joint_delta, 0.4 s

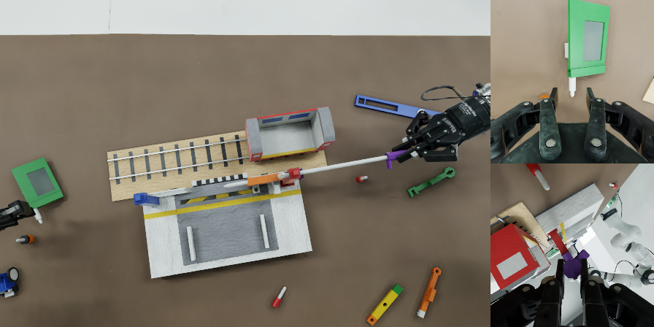R joints 122 -70 -104 -80 -3 84 114, 584 -325 169, -42 80 -43, -83 -15 53, 18. L joints -27 -16 38 -146 6 139 -19, 451 517 84, 12 -6 -99, 47 -87 11, 42. Camera 454 15 873, 15 -1 -99, 0 -100 1

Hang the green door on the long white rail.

R500500500500500500500482 L476555522480442571544501
